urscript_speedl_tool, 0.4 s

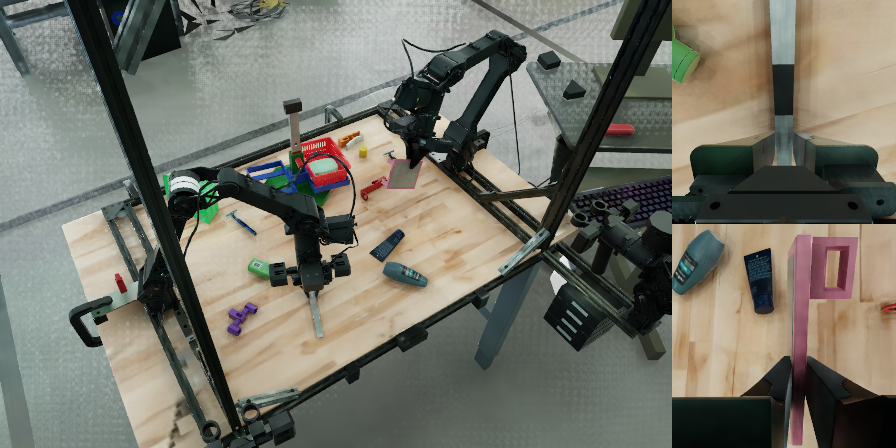R 193 863 990, -23 88 -42, -55 24 80, 6. L -59 1021 702, 5 97 -23, 98 0 18, 14. Camera 1036, 0 74 67, 100 0 0

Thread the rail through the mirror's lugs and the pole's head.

speedl(in_tool([0.000, 0.000, 0.000, 0.00, 0.00, 0.00]), a=5) # right
rq_move(255) # right
speedl(in_tool([-0.019, 0.000, -0.080, 0.01, 0.00, 0.00]), a=5) # left
rq_move(255) # left
